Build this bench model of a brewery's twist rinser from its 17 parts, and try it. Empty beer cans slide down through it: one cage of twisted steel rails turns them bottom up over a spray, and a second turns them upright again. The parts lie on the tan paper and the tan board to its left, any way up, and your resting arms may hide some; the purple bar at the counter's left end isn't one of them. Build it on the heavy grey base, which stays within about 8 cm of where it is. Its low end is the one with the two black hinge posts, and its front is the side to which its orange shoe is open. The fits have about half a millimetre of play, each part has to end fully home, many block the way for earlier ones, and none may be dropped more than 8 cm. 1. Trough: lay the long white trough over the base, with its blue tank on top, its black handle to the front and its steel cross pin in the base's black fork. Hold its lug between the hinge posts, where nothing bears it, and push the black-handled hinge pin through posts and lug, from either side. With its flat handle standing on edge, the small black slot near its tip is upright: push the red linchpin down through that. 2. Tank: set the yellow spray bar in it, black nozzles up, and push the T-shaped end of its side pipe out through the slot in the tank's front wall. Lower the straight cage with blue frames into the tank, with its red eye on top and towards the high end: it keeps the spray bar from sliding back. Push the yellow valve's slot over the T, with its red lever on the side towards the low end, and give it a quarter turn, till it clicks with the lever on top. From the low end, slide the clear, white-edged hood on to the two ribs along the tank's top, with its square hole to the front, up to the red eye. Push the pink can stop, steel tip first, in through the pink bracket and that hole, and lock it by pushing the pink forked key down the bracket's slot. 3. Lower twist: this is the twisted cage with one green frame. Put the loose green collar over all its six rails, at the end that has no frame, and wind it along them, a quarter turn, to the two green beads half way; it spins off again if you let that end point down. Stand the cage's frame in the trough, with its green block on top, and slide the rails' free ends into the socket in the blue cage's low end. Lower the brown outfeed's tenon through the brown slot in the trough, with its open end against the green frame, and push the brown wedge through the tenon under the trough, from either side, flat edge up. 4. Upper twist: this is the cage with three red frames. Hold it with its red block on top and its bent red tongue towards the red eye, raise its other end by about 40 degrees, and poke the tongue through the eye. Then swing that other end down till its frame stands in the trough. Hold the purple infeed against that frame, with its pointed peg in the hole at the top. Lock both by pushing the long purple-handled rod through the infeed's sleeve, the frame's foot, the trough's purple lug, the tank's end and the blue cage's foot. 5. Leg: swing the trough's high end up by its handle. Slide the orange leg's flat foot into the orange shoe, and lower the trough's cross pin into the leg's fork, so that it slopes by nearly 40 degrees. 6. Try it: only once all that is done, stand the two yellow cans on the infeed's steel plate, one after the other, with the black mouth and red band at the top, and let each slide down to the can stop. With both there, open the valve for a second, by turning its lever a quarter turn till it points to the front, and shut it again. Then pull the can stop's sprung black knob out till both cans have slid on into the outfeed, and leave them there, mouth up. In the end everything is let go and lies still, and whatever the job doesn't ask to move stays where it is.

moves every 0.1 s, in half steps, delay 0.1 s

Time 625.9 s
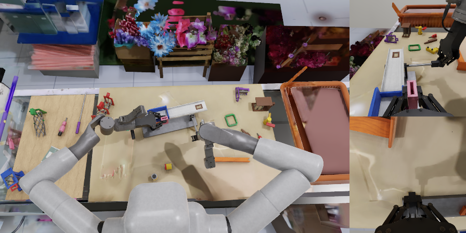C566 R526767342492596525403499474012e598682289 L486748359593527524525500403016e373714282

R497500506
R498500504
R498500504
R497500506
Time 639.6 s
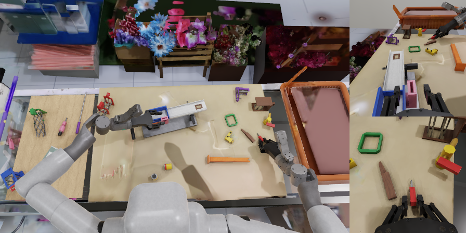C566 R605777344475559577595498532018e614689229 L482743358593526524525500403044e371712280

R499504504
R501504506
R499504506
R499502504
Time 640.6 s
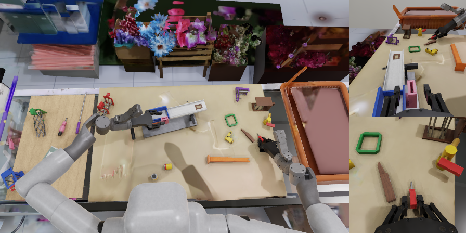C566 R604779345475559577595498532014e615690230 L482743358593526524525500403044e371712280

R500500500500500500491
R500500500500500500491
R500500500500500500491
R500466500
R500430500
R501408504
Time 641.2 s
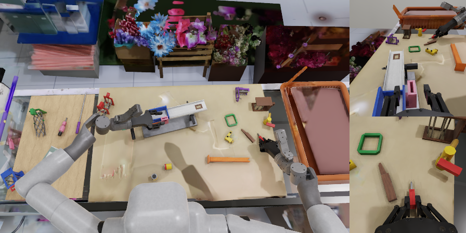C566 R604775344475560576595499532010e614689229 L482743358593526524525500403044e371712280

R499408504
R499444504
R499478504
hold
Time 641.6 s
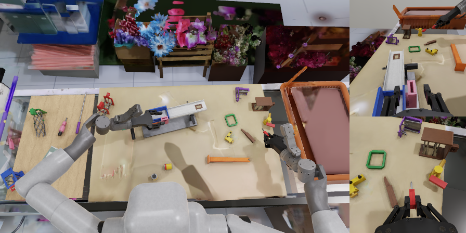C566 R605761345476559577595498532010e612686223 L482743358593526524525500403044e371712280

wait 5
R496500503502498498491e502504502
R484500518506492497491e507514511
R467502538511482495491e515526528
R449500556515474492491e519538543
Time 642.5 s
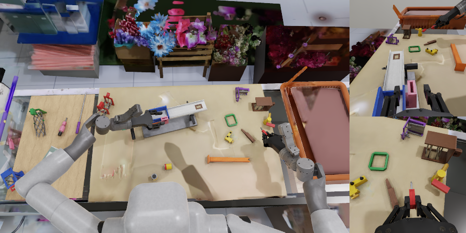C566 R602761348473557577593495536010e613688225 L482743358593526524525500403044e371712280

R431496568522466487491e519546555
R407490579526458483491e519550571
R390484585529452479491e515548587
R370478584533444476491e507542602
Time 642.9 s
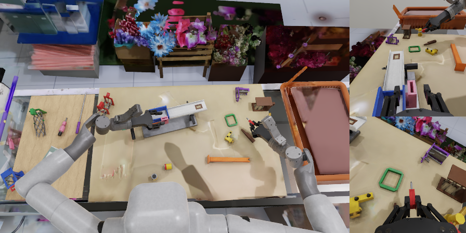C566 R586760362458549576578477558010e616697237 L482743358593526524525500403044e371712280

R359474579534438470491e498532613
R350472570535436464491e489520620
R349466561538434458491e476502622
R355466550538432452491e467484621
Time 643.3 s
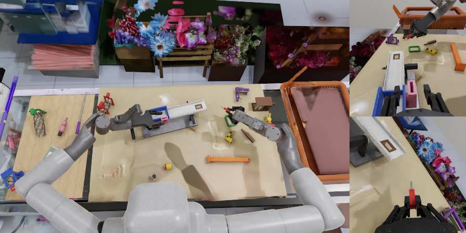C566 R557756376436545563536445576010e615703260 L482743358593526524525500403044e371712280

R368466542539434448491e455470615
R387472534537438446491e448458604
R409474531535442444491e442448591
R434476530532448442491e440442577
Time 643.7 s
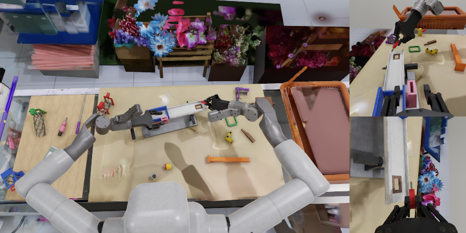C566 R531751384430557544475424560010e606697282 L482743358593526524525500403044e371712280

R452474528529456445491e442442561
R468472528526464451491e446444546
R485476524521474458491e454452532
R494478519516482470491e465464522
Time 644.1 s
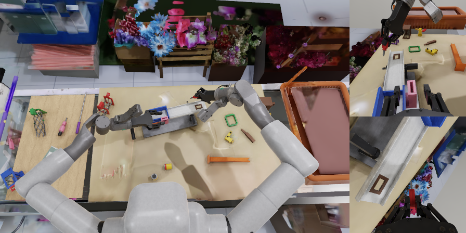C566 R522747389444574537433433531010e595686294 L482743358593526524525500403044e371712280

R498486512508490481491e478480511
R499496506503496492491e489492507
hold
hold
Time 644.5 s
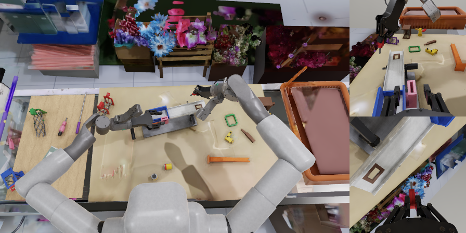C566 R522744391450578538424439523010e591681296 L482743358593526524525500403044e371712280

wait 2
R492506497501492490491e489494507
R475522491506476470491e465480522
R460534485513458447491e435464534
R458536485517448432491e415454538
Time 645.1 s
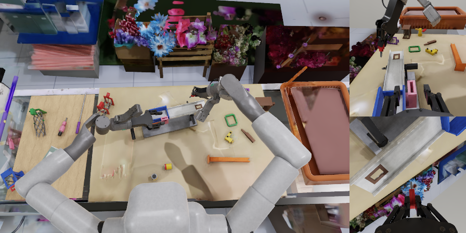C566 R519748390458584535413452511010e586679299 L482743358593526524525500403044e371712280

R467524490517448428491e405452532
R482512498516456436491e415458521
R491502505511472457491e442474511
R496500503504490482491e475490505
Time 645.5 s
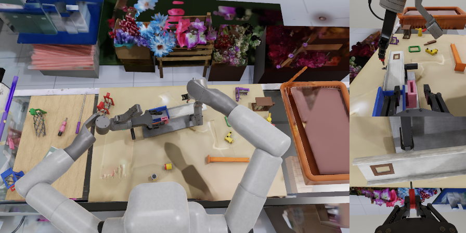C566 R514752389489592536403498476010e570671305 L482743358593526524525500403044e371712280

R502500502
hold
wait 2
R500502498500500498491
R500504498
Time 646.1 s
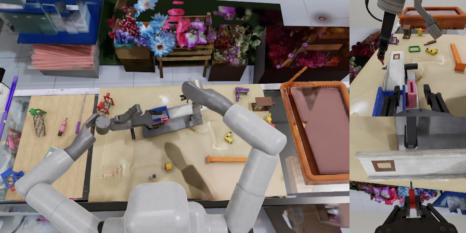C566 R514752389492592537404503473010e567670306 L482743358593526524525500403044e371712280

R496506498501500496491
R496508499501500494491
R494508497
R496508498501500496491
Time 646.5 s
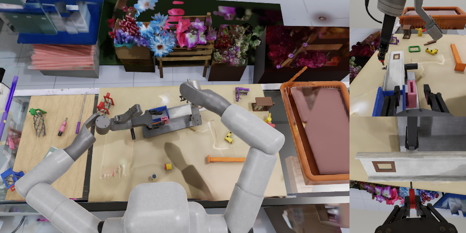C566 R514753389495592538404506473010e565670306 L482743358593526524525500403044e371712280

R498510498
R494510497501498496491e501512506
R498510498
R495510495
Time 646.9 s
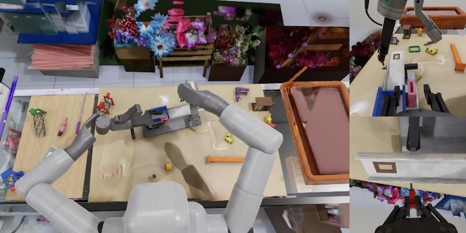C566 R514754389498592539404509473010e565670307 L482743358593526524525500403044e371712280

R498508498
R498508500
R498508500
R498508500
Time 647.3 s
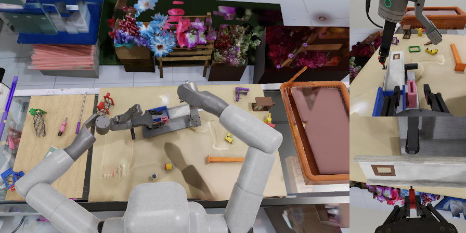C566 R513755389498592539404509473010e565671307 L482743358593526524525500403044e371712280

R500508500
R500508500
R500510498
R500510498
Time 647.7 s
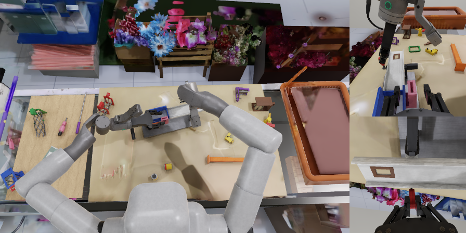C566 R513756389498592538404509473010e565672307 L482743358593526524525500403044e371712280

R500510500
R500510500
R500510500
R502510500
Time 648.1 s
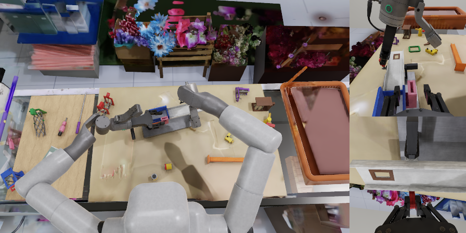C566 R513758389498592538404509473010e565673308 L482743358593526524525500403044e371712280

R502510500
R502510500
R502508500
R502508500
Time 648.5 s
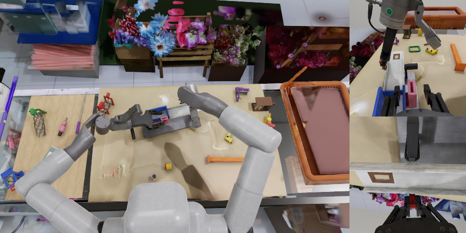C566 R513759389497592538404509473010e565673308 L482743358593526524525500403044e371712280

R502510500
R502510500
R500506500
hold
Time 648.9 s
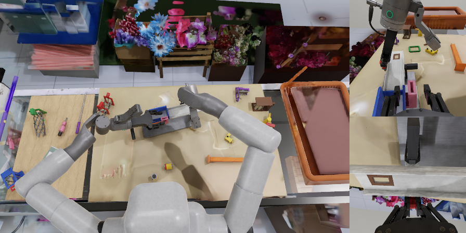C566 R513760389497592538404509473010e565674308 L482743358593526524525500403044e371712280

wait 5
R500500500
hold
hold
hold
R500500500500500500530
R500500500500500500530
R500500500500500500523
R500500500500500500506
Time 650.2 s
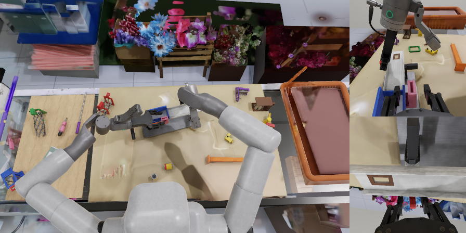C566 R513760389497592538404509473035e565673308 L482743358593526524525500403044e371712280

hold
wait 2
R500462484
R500422466
R499396464
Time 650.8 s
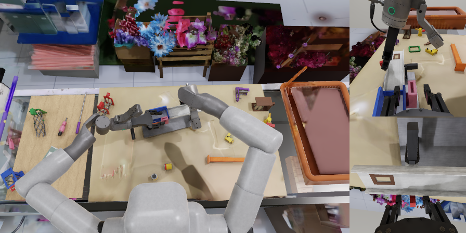C566 R514756386498593538404509473038e566671306 L482743358593526524525500403044e371712280

R499398462
R499438480
R497476496
hold
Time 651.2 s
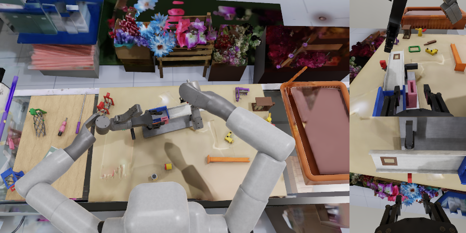C566 R514741381498592539404509473038e569663301 L482743358593526524525500403044e371712280

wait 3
R500498500e502500498
R503500504502498502500e506502499
R507500509504496502500e512504498
R515502510504494502500e519506496
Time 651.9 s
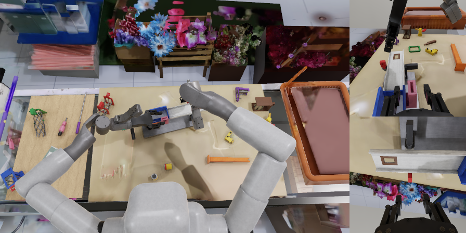C566 R514741381497592539404509472038e570663300 L482743358593526524525500403044e371712280

R517506510503492504500e525508495
R521508513505490505500e529512492
R525510511505490505500e534514490
R529512508503488504500e538516489
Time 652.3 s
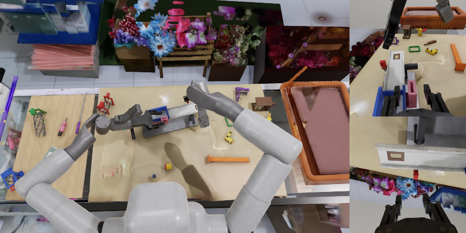C566 R518741384491590543406507466038e576665299 L482743358593526524525500403044e371712280

R534514504503486504500e540518485
R536518501503484504500e545520481
R539522495503482504500e545522480
R542524489501482504500e547524478
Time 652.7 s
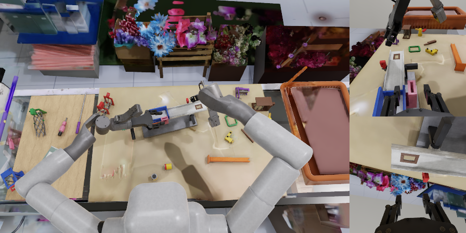C566 R525743386484588545411507455038e584669295 L482743358593526524525500403044e371712280

R544526483500482502500e545526476
R545530476498482500500e544528473
R548534470496482499500e544528471
R549538464494482499500e542528469
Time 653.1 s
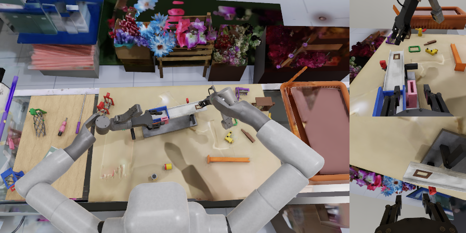C566 R534748382477587543418507443038e593674290 L482743358593526524525500403044e371712280

R552540456494482497500e542530467
R553542450492482497500e541530465
R553542446490484497500e537528464
R553542446489486495500e533528464
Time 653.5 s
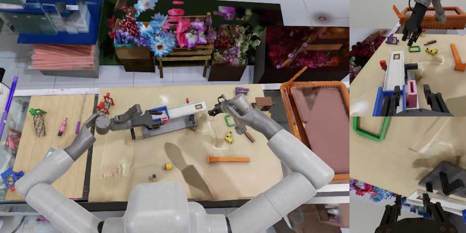C566 R545756373474590536428506431038e602680283 L482743358593526524525500403044e371712280

R551542444489486495500e531528466
R547538444488488497500e527526465
R547536444488490497500e525526465
R545534445489492495500e520524468
